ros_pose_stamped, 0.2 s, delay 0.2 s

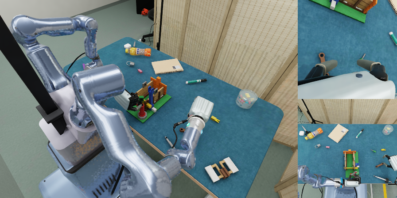R 376 -321 164, 29 49 -82, 89 19 42, 38, tips -6 67 134, -4 127 142, -12 86 85, -30 85 81, -49 91 78. L 258 -91 127, 76 -40 -51, -47 -88 -1, 24, tips -8 71 134, -6 120 141, 5 86 86, 23 87 81, 41 93 79. Camera -130 -521 780, 49 47 -73, 68 -73 0
right_pose: {position: {x: 0.3760, y: -0.3211, z: 0.1640}, orientation: {x: -0.566, y: -0.769, z: -0.295, w: 0.031}}
right_gripper: {position: 0.0379}
right_thumb: {thumb_x: -0.0056, thumb_y: 0.0667, thumb_z: 0.1343}
right_index: {index_x: -0.0043, index_y: 0.1266, index_z: 0.1415}
right_middle: {middle_x: -0.0121, middle_y: 0.0860, middle_z: 0.0851}
right_ring: {ring_x: -0.0301, ring_y: 0.0855, ring_z: 0.0806}
right_little: {little_x: -0.0492, little_y: 0.0910, little_z: 0.0779}
left_pose: {position: {x: 0.2585, y: -0.0909, z: 0.1267}, orientation: {x: 0.843, y: -0.215, z: 0.480, w: 0.115}}
left_gripper: {position: 0.0244}
left_thumb: {thumb_x: -0.0082, thumb_y: 0.0709, thumb_z: 0.1340}
left_index: {index_x: -0.0060, index_y: 0.1199, index_z: 0.1411}
left_middle: {middle_x: 0.0047, middle_y: 0.0860, middle_z: 0.0856}
left_ring: {ring_x: 0.0226, ring_y: 0.0870, ring_z: 0.0810}
left_little: {little_x: 0.0412, little_y: 0.0934, little_z: 0.0785}

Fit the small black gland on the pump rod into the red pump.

right_pose: {position: {x: 0.3760, y: -0.3209, z: 0.1640}, orientation: {x: -0.566, y: -0.769, z: -0.295, w: 0.032}}
right_gripper: {position: 0.0394}
right_index: {index_x: -0.0043, index_y: 0.1257, index_z: 0.1413}
right_middle: {middle_x: -0.0121, middle_y: 0.0859, middle_z: 0.0852}
left_pose: {position: {x: 0.2698, y: -0.0957, z: 0.1264}, orientation: {x: 0.842, y: -0.215, z: 0.481, w: 0.114}}
left_gripper: {position: 0.0000}
left_thumb: {thumb_x: -0.0081, thumb_y: 0.0707, thumb_z: 0.1340}
left_index: {index_x: -0.0060, index_y: 0.1196, index_z: 0.1410}
left_ring: {ring_x: 0.0226, ring_y: 0.0870, ring_z: 0.0811}
